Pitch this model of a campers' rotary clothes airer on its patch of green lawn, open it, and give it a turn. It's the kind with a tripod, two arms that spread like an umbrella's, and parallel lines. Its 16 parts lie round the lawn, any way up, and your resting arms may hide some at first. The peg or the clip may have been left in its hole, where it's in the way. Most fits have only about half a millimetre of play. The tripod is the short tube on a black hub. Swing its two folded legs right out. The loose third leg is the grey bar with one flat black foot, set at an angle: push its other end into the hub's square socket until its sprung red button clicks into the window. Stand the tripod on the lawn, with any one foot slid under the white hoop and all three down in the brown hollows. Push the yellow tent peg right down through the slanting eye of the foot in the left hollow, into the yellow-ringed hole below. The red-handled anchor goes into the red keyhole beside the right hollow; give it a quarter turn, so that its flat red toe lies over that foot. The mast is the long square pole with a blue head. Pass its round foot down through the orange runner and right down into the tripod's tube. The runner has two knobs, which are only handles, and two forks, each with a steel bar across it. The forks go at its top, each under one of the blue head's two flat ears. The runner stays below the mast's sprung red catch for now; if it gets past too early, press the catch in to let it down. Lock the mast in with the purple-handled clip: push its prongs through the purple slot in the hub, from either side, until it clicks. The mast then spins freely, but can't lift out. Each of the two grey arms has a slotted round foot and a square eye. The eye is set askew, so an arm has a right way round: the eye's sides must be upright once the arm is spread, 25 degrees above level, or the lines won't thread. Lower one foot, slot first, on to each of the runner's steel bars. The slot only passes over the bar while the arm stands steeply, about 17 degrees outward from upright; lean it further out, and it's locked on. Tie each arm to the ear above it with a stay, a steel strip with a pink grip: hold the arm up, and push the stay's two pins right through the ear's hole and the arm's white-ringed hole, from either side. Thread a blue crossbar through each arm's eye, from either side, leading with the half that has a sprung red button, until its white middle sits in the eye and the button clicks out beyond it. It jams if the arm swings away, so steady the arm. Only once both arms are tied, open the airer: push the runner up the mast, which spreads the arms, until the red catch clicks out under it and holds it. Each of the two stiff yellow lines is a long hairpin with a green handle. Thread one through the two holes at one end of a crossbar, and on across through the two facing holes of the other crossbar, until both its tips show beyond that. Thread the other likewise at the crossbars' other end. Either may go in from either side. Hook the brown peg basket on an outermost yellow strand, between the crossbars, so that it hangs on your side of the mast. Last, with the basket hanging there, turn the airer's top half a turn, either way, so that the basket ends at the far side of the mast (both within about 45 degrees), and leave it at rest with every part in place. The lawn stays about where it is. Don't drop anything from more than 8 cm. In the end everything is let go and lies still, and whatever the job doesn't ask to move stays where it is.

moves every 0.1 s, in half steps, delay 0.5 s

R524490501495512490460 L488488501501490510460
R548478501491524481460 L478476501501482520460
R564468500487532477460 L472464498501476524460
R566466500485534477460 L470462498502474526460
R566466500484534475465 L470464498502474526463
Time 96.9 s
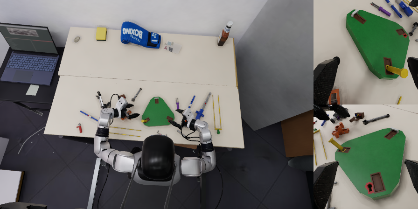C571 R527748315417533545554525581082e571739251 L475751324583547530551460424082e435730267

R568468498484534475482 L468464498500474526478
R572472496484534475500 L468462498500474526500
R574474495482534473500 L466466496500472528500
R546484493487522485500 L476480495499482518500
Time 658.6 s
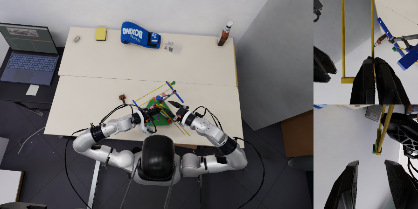C571 R513681308427531561437505422032e580679252 L509695308582534546449579535003e429686269

L506496500506502500498
L504496500
L504496500
hold
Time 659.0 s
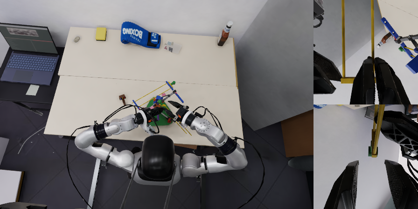C571 R513681308427531561437505422032e580679252 L512695308583531546449576541003e430686271

hold
hold
hold
hold
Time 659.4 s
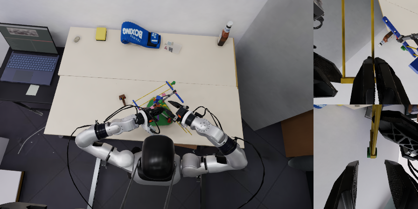C571 R513681308427531561437505422032e580679252 L512694308583530546449575542003e431687272

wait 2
R489506509
R481508515498498500500
R477508517
R485504517
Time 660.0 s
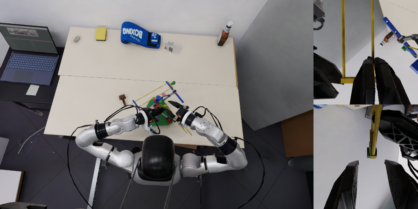C571 R513681308427531561437505422032e580678252 L513694308583530546449575543003e431687272

R489500517
R495500512
R495500512
R493500512
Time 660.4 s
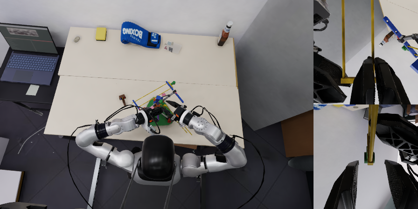C571 R510683309426532559439504421032e579677254 L513694308583530546449575543003e431687272

R491502513
R493500514
R499498510500502502468
R500496508502502502468
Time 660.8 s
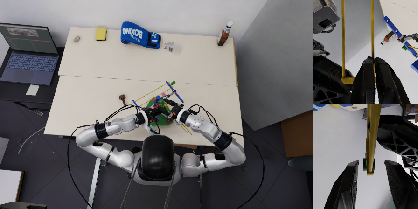C571 R508684311426532559439503421032e578676256 L513694308584530546449575543003e431687272

R500496504502502502483 L502500496
R500496502502500500487 L502500496
R500498502500500500487 L502500496
R500498502500500500487 L504500496
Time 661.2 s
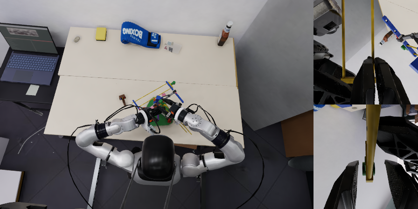C571 R506685312426532560438503422018e577675258 L512694308583531547448574543003e431687272

L504500496
L504500496
hold
hold
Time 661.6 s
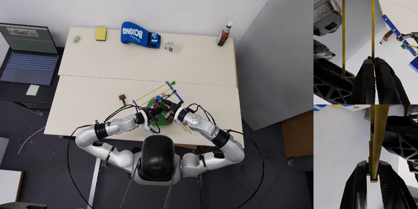C571 R506685313427532560437503422013e577675258 L512694309583530547449574543002e431687272

hold
L502500498500502500514
L500500498500502500514
L500502498500500502510
L498506500
L496506502
L496506502
L498506502
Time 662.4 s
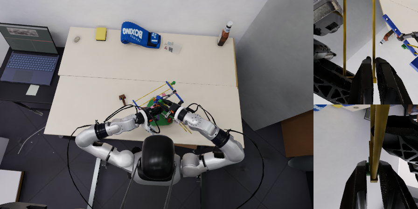C571 R506685313427532560438503422013e576675258 L513694308584529546450575544014e431687272

L486502495
L477498491
L475498488
L484504493
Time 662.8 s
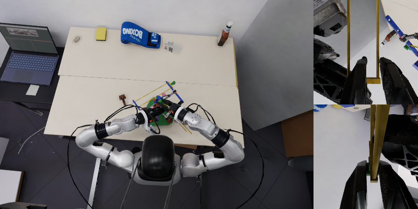C571 R506685313427532560438503422013e576674258 L513693308584529546450575544015e430686272

L486506495
L484506495
L480506495
L482506495
L482506495494498502500
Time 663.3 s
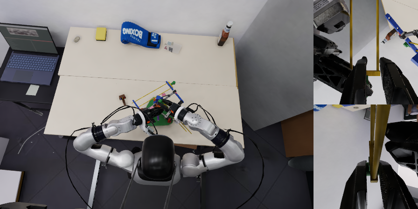C571 R506685313427532560438503422013e576674258 L510692306584528546450574545015e429686268

L486506499494498502500
L488508503496496502500
L492508506496496502500
L493508508496496502500
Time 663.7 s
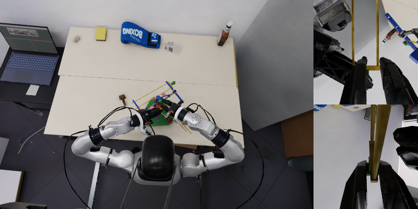C571 R506685313427532560438503422013e576674258 L508691305584528546450574546015e428686264

L494508506496496502500
L493508508496496502500
L493508508496494502500
L493508508496494502500
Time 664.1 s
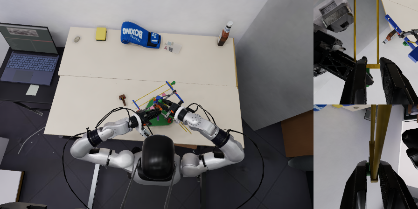C571 R506685313427532560438503422013e576674258 L507691303585528545451574546015e427685262

L493508508496494502500
L493510508496494504500
L493510508494496504500
L494508506
L494506506
L494506506
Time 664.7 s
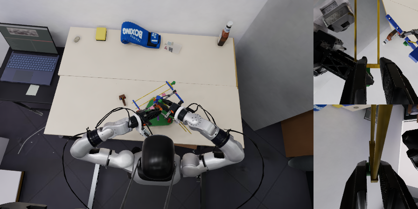C571 R506684313427532560438503422013e576674258 L507690303585528545451574546015e427685262

L494506506
L494506504
L494506506
L496504504
